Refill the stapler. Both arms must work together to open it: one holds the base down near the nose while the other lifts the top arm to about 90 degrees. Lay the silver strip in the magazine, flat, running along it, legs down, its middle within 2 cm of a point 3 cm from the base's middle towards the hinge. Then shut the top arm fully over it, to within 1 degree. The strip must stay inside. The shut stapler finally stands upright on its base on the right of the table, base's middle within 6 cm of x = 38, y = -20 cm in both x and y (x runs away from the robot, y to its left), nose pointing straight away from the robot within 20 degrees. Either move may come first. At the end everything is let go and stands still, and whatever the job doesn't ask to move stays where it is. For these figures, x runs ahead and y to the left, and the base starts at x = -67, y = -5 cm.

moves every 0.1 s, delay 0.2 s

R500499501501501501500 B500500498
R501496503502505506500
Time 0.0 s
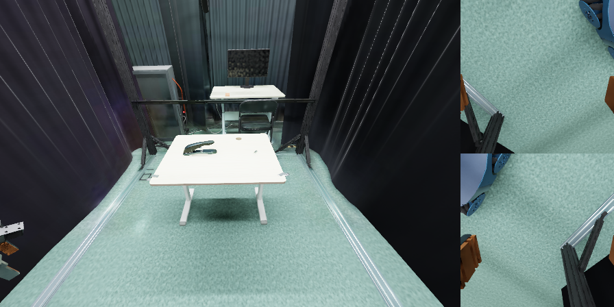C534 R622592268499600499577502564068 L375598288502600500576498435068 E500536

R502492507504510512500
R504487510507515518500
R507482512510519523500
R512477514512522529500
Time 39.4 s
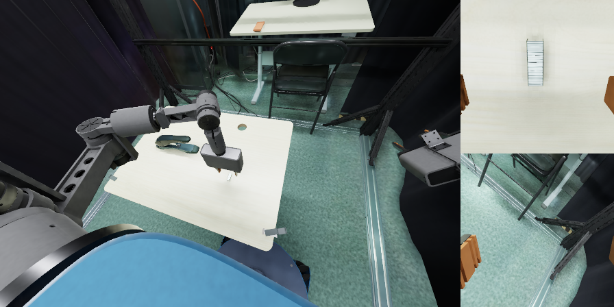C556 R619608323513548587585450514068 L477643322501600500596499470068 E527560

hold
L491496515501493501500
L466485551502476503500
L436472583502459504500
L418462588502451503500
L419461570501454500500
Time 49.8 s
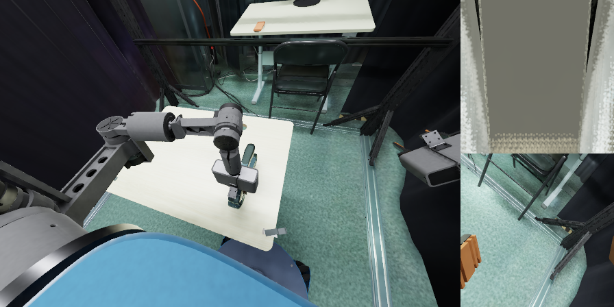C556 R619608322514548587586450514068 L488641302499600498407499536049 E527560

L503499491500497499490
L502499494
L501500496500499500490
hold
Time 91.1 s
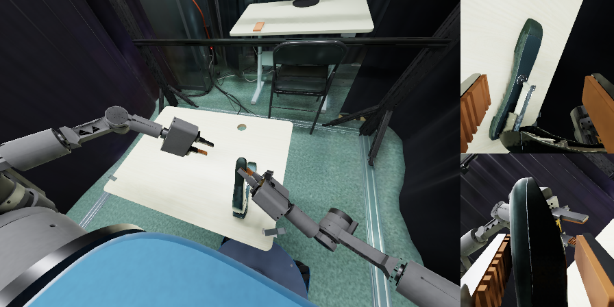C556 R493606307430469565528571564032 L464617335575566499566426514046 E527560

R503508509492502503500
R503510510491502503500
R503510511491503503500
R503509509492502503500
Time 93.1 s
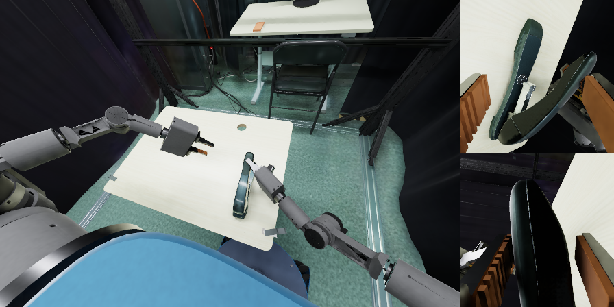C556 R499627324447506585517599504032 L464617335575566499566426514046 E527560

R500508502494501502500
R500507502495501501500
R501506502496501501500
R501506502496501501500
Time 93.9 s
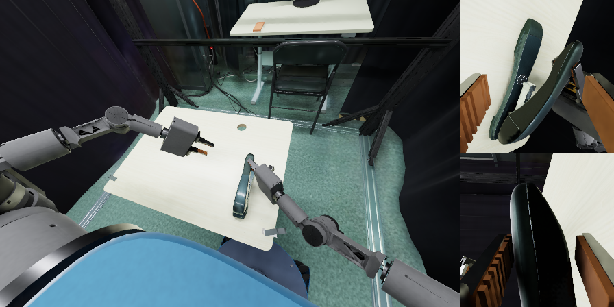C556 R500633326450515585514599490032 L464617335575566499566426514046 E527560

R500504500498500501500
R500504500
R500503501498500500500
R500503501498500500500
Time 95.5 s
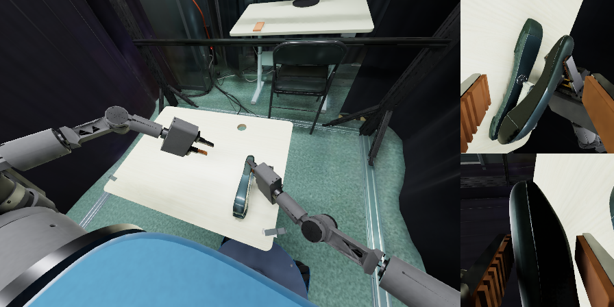C556 R499636327450521584511598482032 L464617335575566499566426514046 E527560

hold
hold
R500498499501500500518
R499494499503500499518
R503495495502500499505
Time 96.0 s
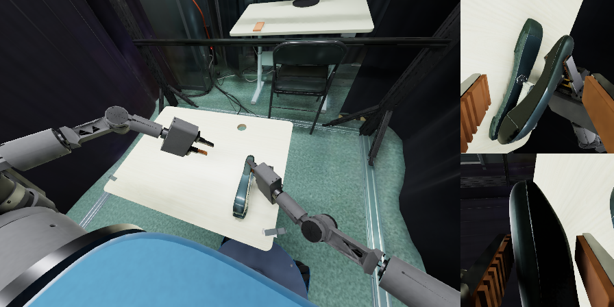C556 R499636327450521584511598482039 L464617335575566499566426514046 E527560

R506497490
R508498488
R508498488
R508499488
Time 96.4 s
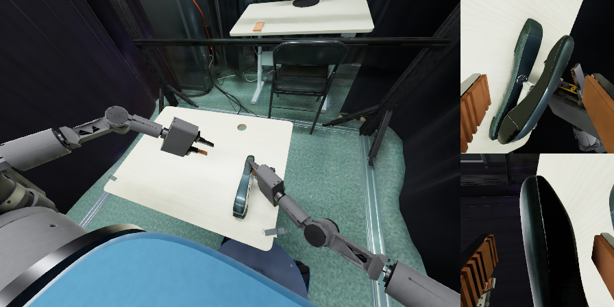C556 R501635324450520584512598484050 L464617335575566499566426514046 E527560

R507498489
R507498490
R507496491
R506494490
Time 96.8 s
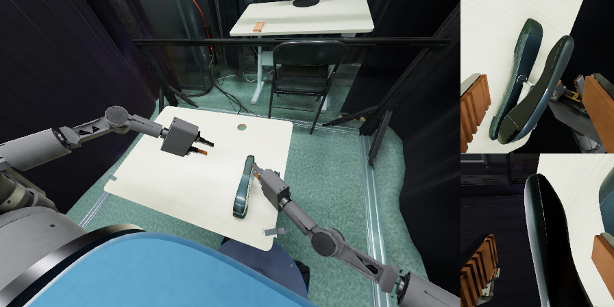C556 R503634320450520584512598484050 L464617335575566499566426514046 E527560

R506494490
R507494490
R507493490
R507493490
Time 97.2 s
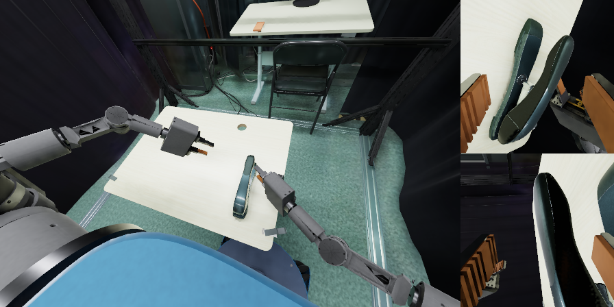C556 R506631316450520584512598484050 L464617335575566499566426514046 E527560

R507493490
R506493491
R504497495
hold
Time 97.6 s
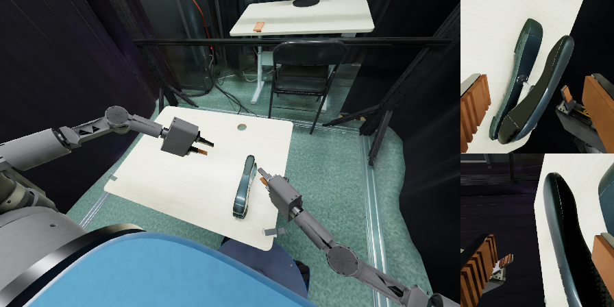C556 R509627311450520584512598484050 L464617335575566499566426514046 E527560

hold
hold
hold
hold
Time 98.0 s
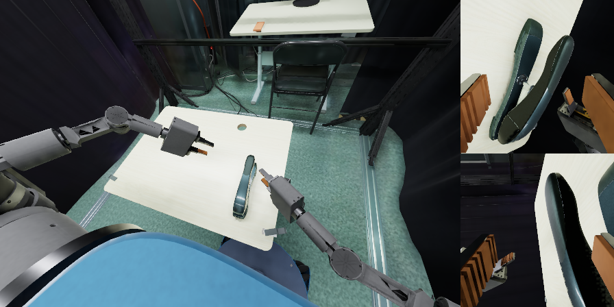C556 R509627310450520584512598484050 L464617335575566499566426514046 E527560

hold
hold
hold
hold
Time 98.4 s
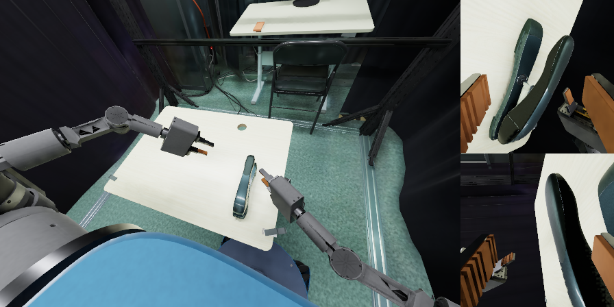C556 R510627310450520584512598484050 L464617335575566499566426514046 E527560

hold
hold
hold
hold
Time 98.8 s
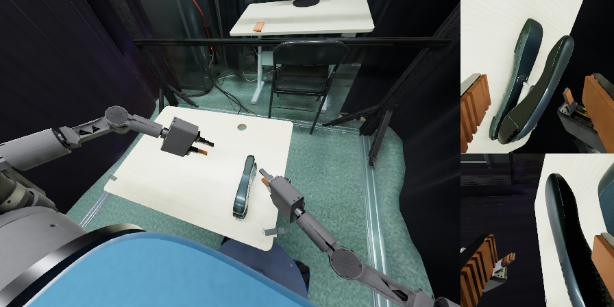C556 R510627310450520584512598484050 L464617335575566499566426514046 E527560

hold
hold
hold
hold
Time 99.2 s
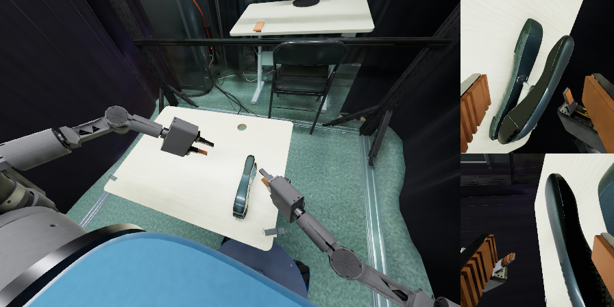C556 R510627310450520584512598484050 L464617335575566499566426514046 E527560

done
